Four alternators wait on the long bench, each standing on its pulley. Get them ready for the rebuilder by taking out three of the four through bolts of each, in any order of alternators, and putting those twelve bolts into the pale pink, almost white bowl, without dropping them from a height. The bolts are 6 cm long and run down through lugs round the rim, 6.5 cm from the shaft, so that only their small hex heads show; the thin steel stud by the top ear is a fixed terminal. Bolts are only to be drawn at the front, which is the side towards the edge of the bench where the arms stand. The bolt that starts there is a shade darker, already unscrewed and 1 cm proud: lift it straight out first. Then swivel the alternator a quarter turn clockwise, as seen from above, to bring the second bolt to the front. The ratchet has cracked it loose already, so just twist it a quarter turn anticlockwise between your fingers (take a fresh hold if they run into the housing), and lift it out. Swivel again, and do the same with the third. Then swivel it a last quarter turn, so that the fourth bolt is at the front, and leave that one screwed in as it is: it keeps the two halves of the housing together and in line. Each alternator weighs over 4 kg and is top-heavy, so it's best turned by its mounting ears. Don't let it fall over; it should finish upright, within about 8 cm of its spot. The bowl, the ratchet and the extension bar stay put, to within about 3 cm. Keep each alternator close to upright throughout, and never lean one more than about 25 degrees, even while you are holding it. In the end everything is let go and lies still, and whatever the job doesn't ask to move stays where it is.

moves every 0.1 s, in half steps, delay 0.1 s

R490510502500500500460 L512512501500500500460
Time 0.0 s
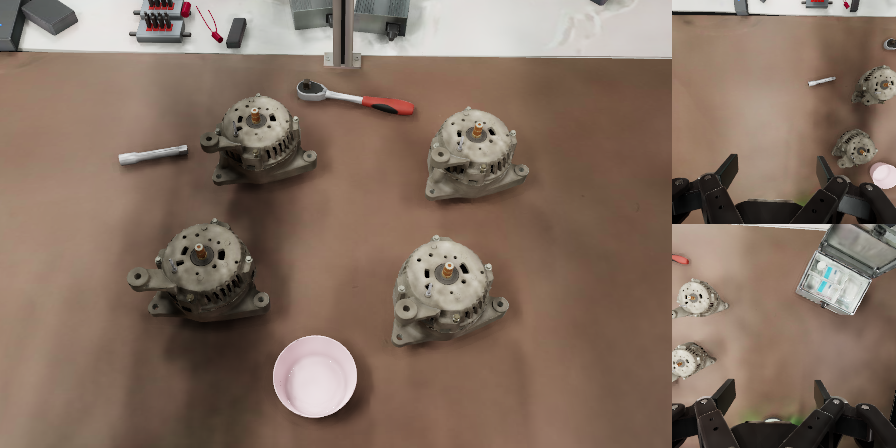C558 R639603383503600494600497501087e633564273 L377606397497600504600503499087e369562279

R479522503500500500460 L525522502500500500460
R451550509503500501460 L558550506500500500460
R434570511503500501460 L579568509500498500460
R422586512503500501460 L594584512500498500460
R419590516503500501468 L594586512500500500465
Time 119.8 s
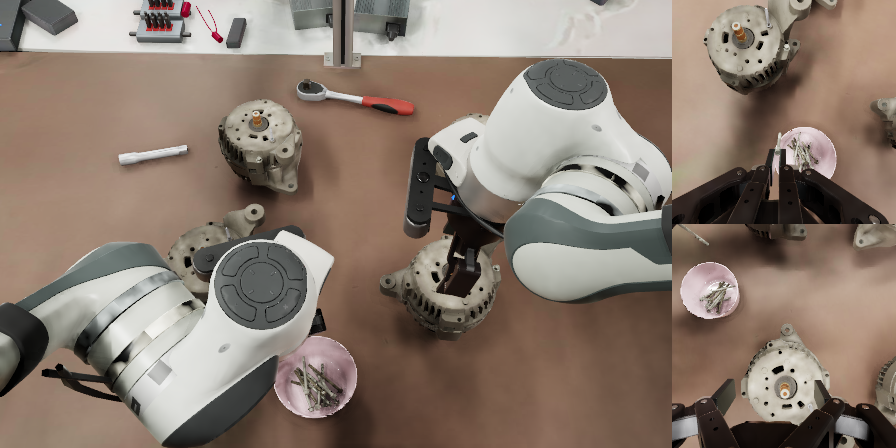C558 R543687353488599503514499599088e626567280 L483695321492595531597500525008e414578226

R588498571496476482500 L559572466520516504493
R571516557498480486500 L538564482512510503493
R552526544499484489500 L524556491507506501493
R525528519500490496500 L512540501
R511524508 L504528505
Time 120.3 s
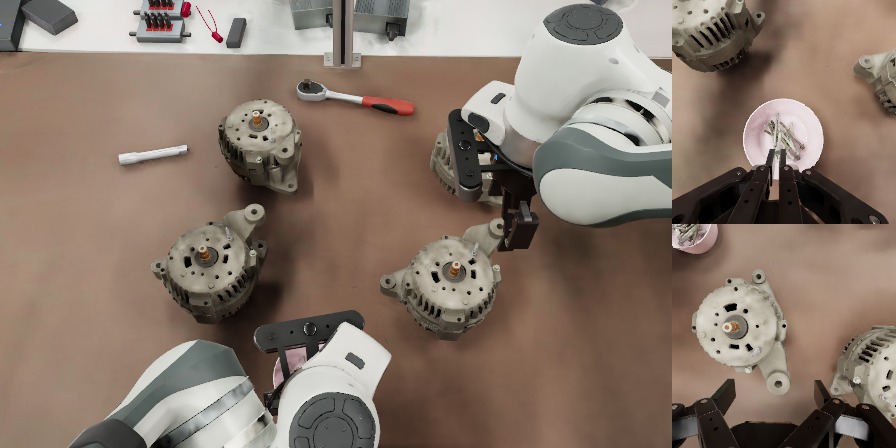C558 R560691367500600500499500600088e631570287 L493711314494591541599500516008e422590218

R498510501 L500514504
R499504498 L502506504
L500504504
L500504504
L498504505
L500504504
L498504505
L500504504
L498504505
L499504503
L497504504
L497504504
L497504504
L499504503
L499504503
L499504503
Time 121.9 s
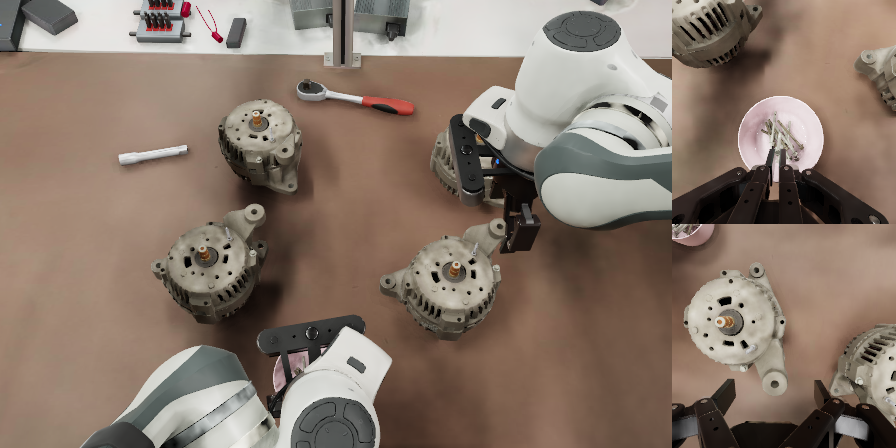C558 R560692367499600500498500600088e631571288 L493712314494591541599500516008e424591219

hold
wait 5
L501500502500500500540
L501500502501500502540
L500486500500500500540
L498474501500500500540
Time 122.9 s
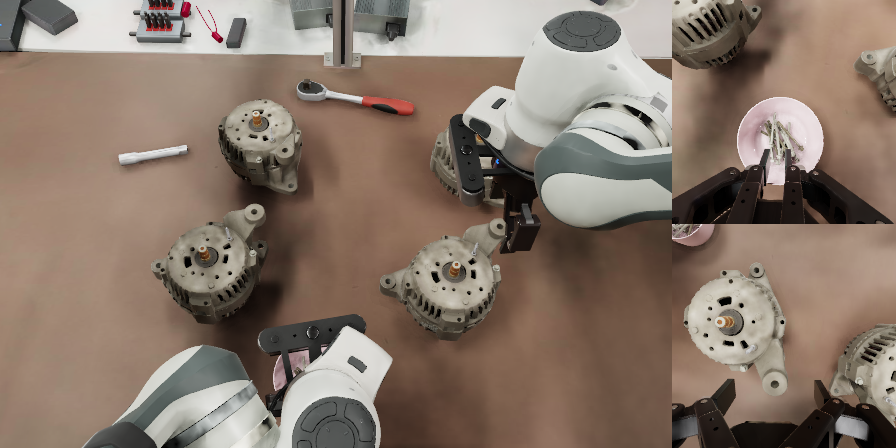C558 R560692367499600500498500600088e631571288 L493712315494591542599500516029e424591220

L487458524496482500540
L475452545488466499540
L469448581483448497540
L466448597479436492533
L461454606480430490524
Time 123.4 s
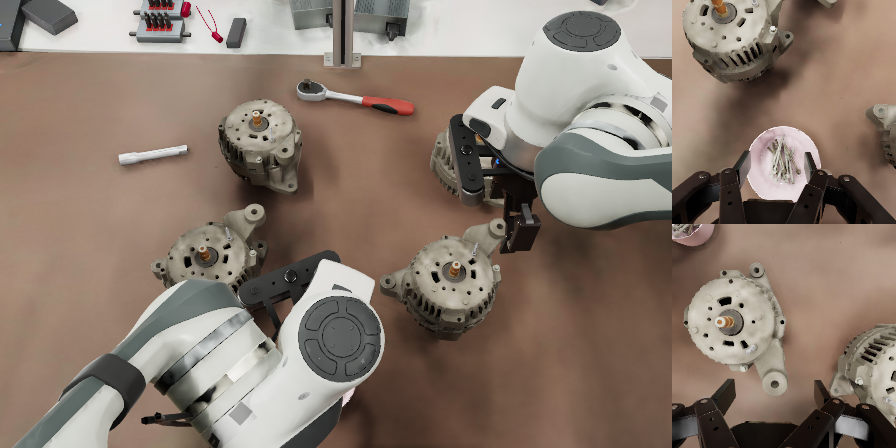C558 R560692367499600500498500600088e631571288 L486699334484595525582499557078e427589232

L464460603481428487516
L463466601484428485507
L463470605485428483500
L465478605489432481500
L465484600492432482500
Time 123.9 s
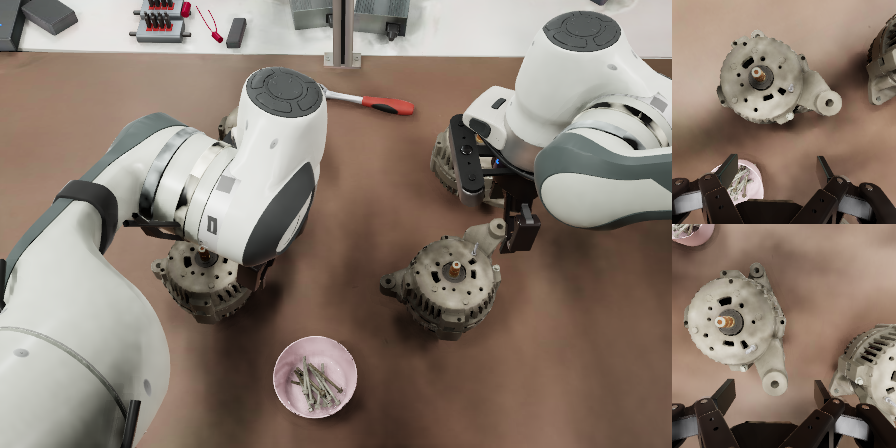C558 R560692367499600500498500600088e631571288 L476691360490599504534499594089e432590252

L475498580497444484500
L481508564499458487500
L491518533499474494500
L497520517499488498500
L503510501
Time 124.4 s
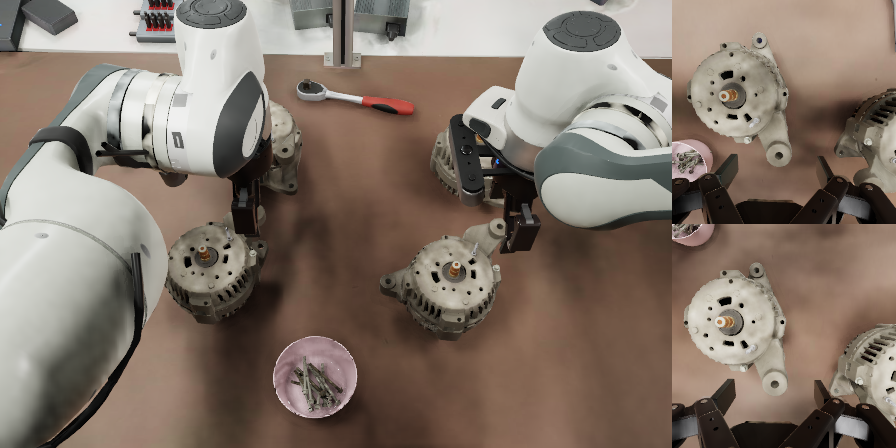C558 R560692367499600500498500600088e631571288 L471694374499600500500500600089e434593264

hold
L498496501
hold
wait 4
R498504501499500498460 L499502498500500500460
R498508501499500498460 L498506501500500500460
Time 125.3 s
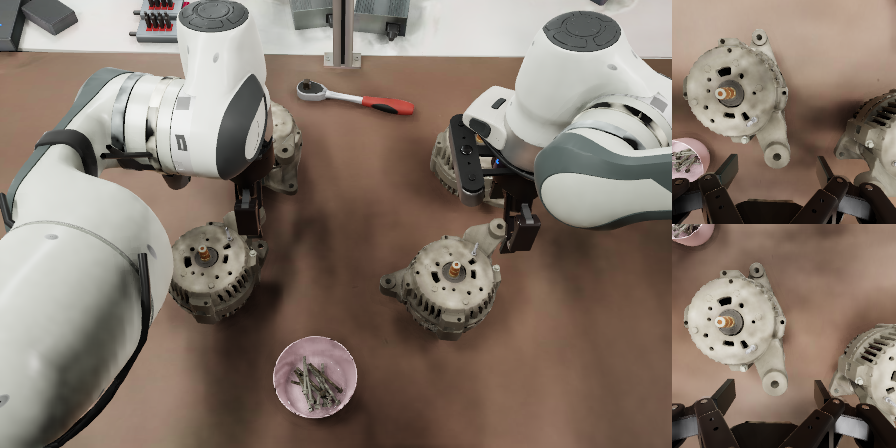C558 R560693367500600500498500600080e631571288 L471694374499600500499500600081e434594265

R496508502501500497460 L498506501500500500460
R499506503502500499460 L499504503500500500460
R499502503500500500460 L501502502500502500460
R501502502500500500460 L501502502500502500460
R501500502500502500460 L503502501500502500460
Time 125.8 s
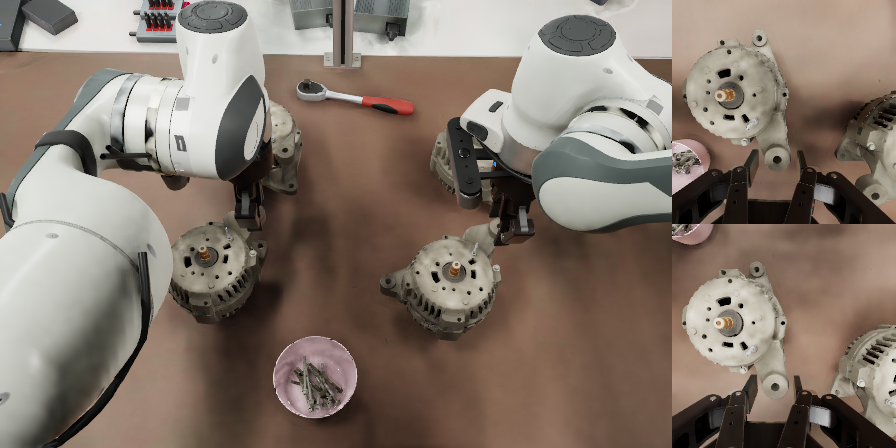C558 R560693367500600500498500600035e631571288 L471694374499600500500500600038e434594265

R501500502500502500465 L503502501502502499462
R507502492500518500465 L507502492502516499465
R517502483500532500465 L516502482502530499465
R521502470502548499490 L521502470502546499465
R523502459502558499490 L521502459502558499490
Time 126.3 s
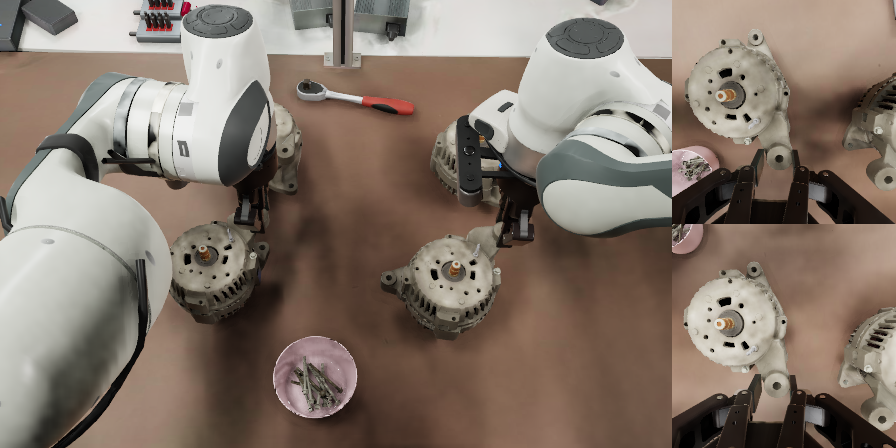C558 R562693363500600499520501598035e629569284 L474694370500600500521500598035e433592262

R517502452502560499490 L515504456502562499490
R514502449502562499490 L510504451500562500490
R504504447500562500490 L502504453501560502490
R500502447502560499490 L496504453503560501490
R491502447500560500490 L489504452502562499490
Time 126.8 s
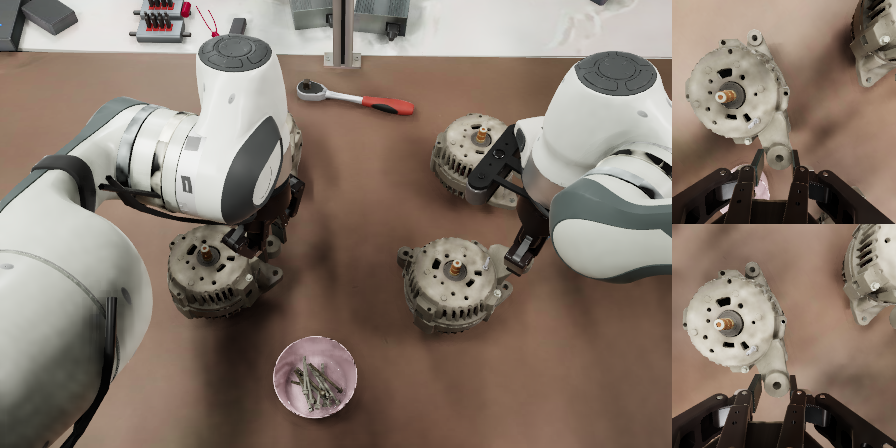C558 R565693349500600500575500566035e623563268 L477694356499600500576500565035e428584256

R486504447500562500490 L484504452502560499490
R479504450501562502490 L477504456500560500490
R475504452502562499490 L471504456502562499490
R470502454502560499490 L466504461502562499490
R466504456500560500490 L461504463502560499490
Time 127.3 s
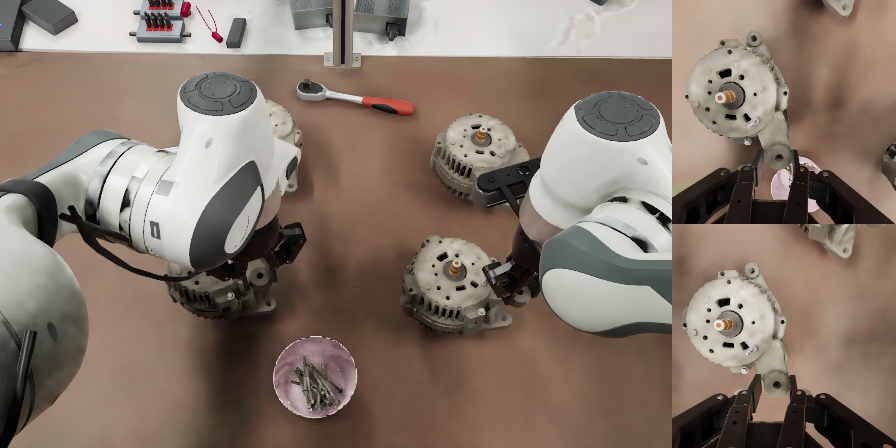C558 R560693338501600501598499520034e619561259 L472694345500600500598500518035e419576252

R463504462500558500490 L460504470500556500490
R463504469500554500490 L460504475500554500490
R473504480500536500490 L469504486500536500490
R483504488498518501490 L481504493502518499490
R493504494498506501490 L490506498503508501490
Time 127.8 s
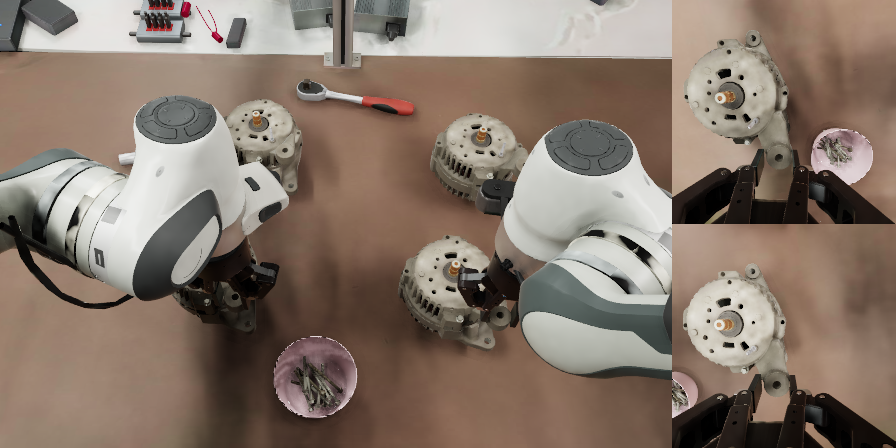C558 R553693332500600501598500480034e617561255 L465694339500600500598500480035e410569252

R496504495 L494504501
R496504497 L495504503
R496504497 L495504503
R496504497 L495504503
R496504497 L495504503
R496504497 L495504503
R496504497 L495504503
R497502499500500500540 L498500501500500500540
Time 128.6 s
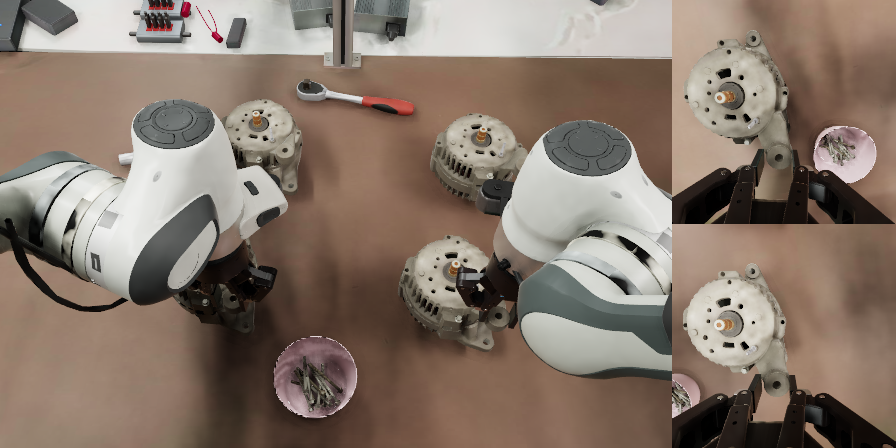C558 R553693332500600501598500480034e617561255 L465694339500600500598500479035e409569251

R500498500500500500540 L501498502500500500540
R500484500500500500540 L501482502500500500540
R498470501500500500540 L501466502500500500540
R497432499499500498536 L495440498500500500536
R496408497499500498526 L488428497500500500527
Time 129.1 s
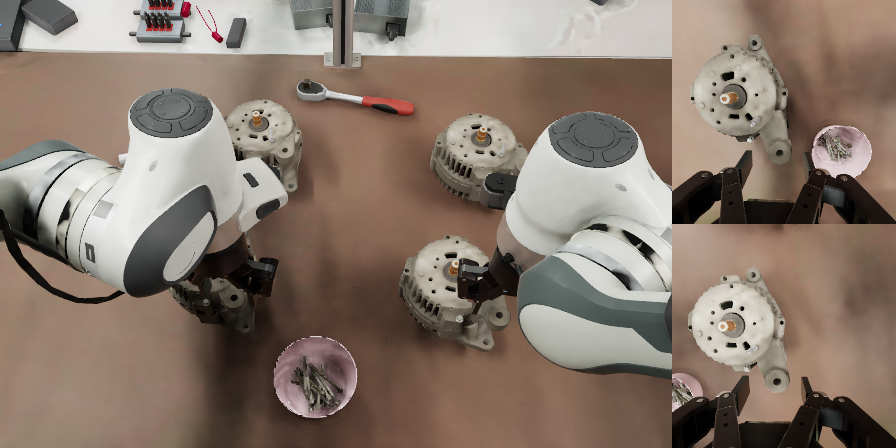C558 R553687332501600501598499479071e616561249 L465687339500600501598500479070e405567250

R498388496500500500517 L477404498500500500518
R497390495498500501507 L471386498499500503509
R501410497 L471394496
R499426498 L478414495
R499454498 L483450497
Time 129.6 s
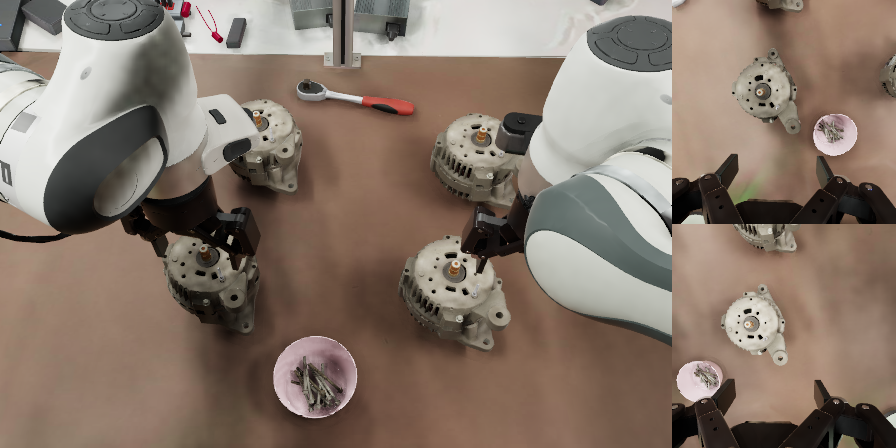C558 R553661332501600501598499479088e614561234 L459662339499600500598501479088e396563245

R498470496 L490468498
R499488498 L496488500
R499496498 L500494500
hold
hold
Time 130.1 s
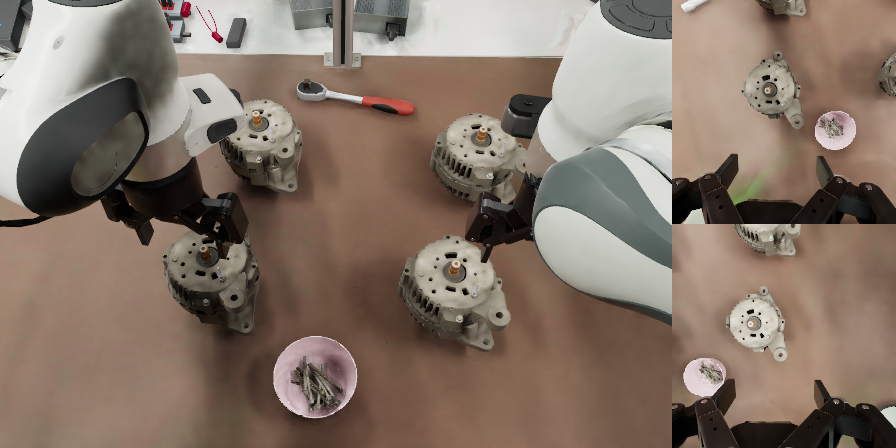C558 R553658332501600501598499479088e614562232 L457659339499600500598501479088e395563241

hold
hold
hold
hold
hold
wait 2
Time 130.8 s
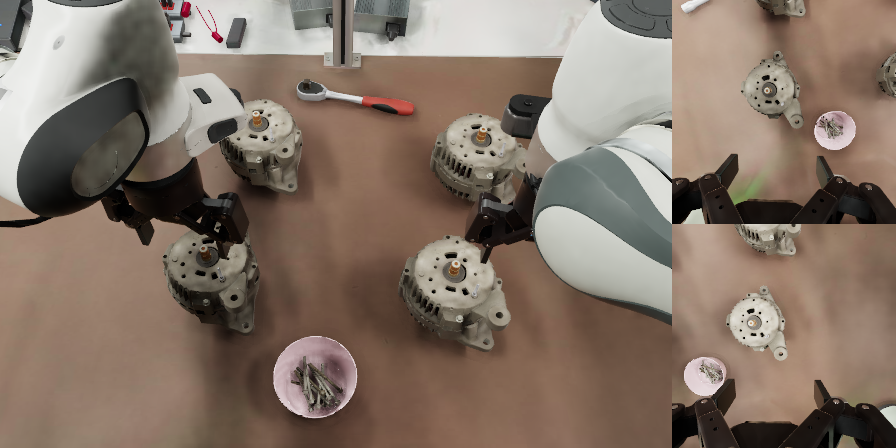C558 R553658332501600501598499479088e614561232 L458658339500600500598501479088e395563241

hold
hold
hold
hold
hold
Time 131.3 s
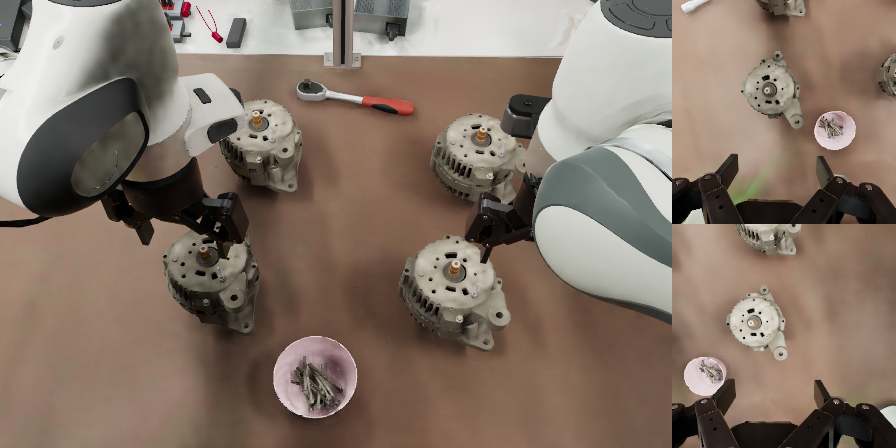C558 R553658332501600500598499479088e615561232 L458658339500600500598501479088e395563241

hold
hold
hold
hold
hold
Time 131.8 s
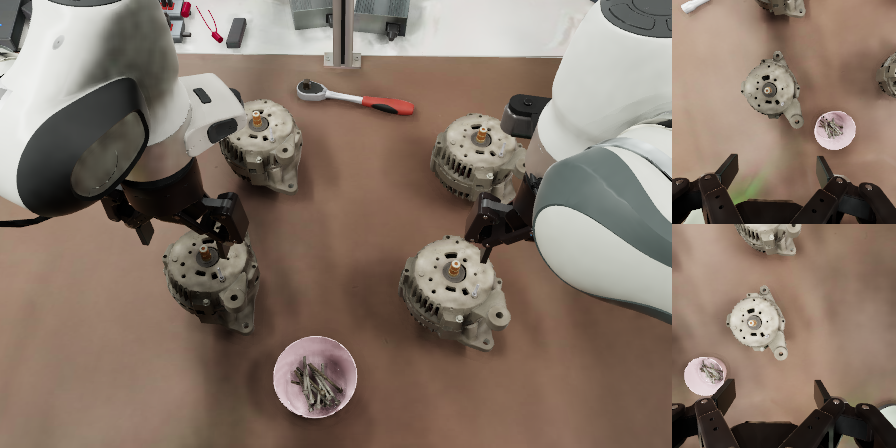C558 R553658332501600500598499479088e615561232 L458658339500600500598501479088e395563241

done
